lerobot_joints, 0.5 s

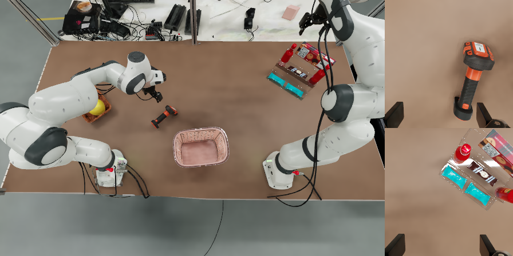R joints 5 4 -7 -81 -2 84 -1, 562 -555 488, -4 -4 -100, -4 -100 4, 88. L joints -10 -17 -29 -142 -8 127 0, 348 256 220, 1 2 -100, -54 -84 -2, 88. Camera -183 7 1174, 34 1 -94, 2 -100 0
{"right_j1.pos": 4.6, "right_j2.pos": 4.4, "right_j3.pos": -6.5, "right_j4.pos": -81.0, "right_j5.pos": -1.9, "right_j6.pos": 84.3, "right_j7.pos": -1.0, "right_grip.pos": 100, "left_j1.pos": -10.0, "left_j2.pos": -16.5, "left_j3.pos": -28.6, "left_j4.pos": -142.3, "left_j5.pos": -8.0, "left_j6.pos": 127.2, "left_j7.pos": -0.1, "left_grip.pos": 100}

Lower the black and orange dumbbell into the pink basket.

{"right_j1.pos": 4.6, "right_j2.pos": 4.4, "right_j3.pos": -6.5, "right_j4.pos": -81.0, "right_j5.pos": -1.9, "right_j6.pos": 84.3, "right_j7.pos": -1.0, "right_grip.pos": 100, "left_j1.pos": -12.1, "left_j2.pos": -7.2, "left_j3.pos": -32.6, "left_j4.pos": -147.1, "left_j5.pos": -5.4, "left_j6.pos": 140.4, "left_j7.pos": 4.6, "left_grip.pos": 100}
